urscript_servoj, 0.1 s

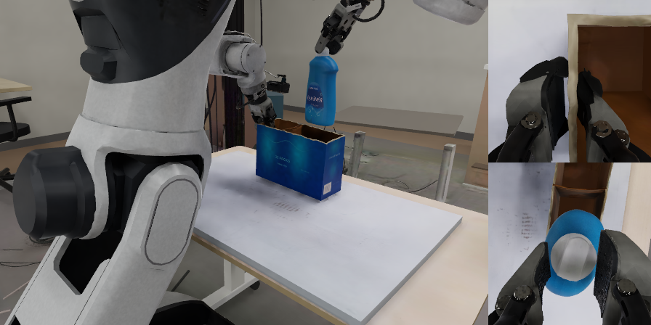R joints -13 -49 30 -97 2 -43 82, 412 -68 392, -6 57 -82, 99 10 0, 33. L joints 45 -59 -22 -100 39 57 -57, 426 114 148, 45 -1 -89, -5 -100 -1, 3. Camera -399 -588 416, 67 66 -33, 70 -71 0
servoj([-0.2267, -0.8542, 0.5296, -1.6884, 0.0422, -0.7569, 1.4295]) # right
rq_move(186) # right
servoj([0.7776, -1.0335, -0.3768, -1.7422, 0.6826, 0.9987, -1.0010]) # left
rq_move(248) # left

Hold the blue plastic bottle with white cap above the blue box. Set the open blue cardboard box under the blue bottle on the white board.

servoj([-0.1282, -0.8511, 0.4046, -1.6421, 0.0498, -0.7925, 1.3457]) # right
rq_move(255) # right
servoj([0.8458, -1.0861, -0.4592, -1.7311, 0.7978, 1.0000, -1.0800]) # left
rq_move(255) # left
